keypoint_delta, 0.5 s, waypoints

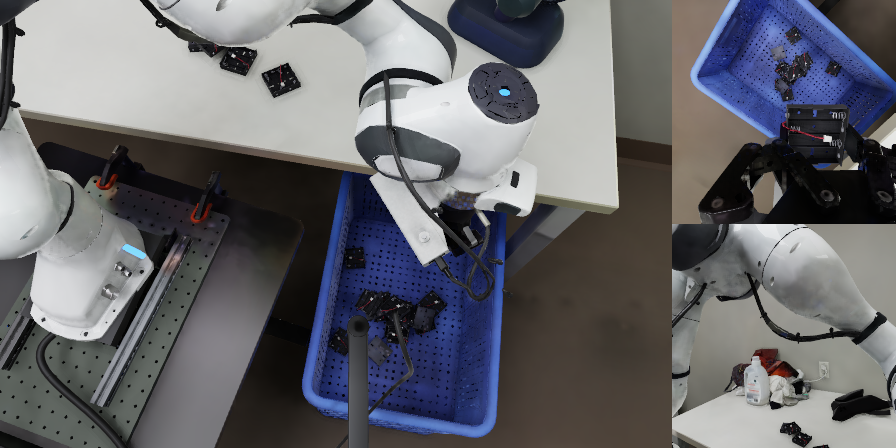R 158 719 290, 0 100 -1, -46 1 89, 58. Camera 831, 0 92 39, 100 0 0

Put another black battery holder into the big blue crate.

R501498499509500484490500519
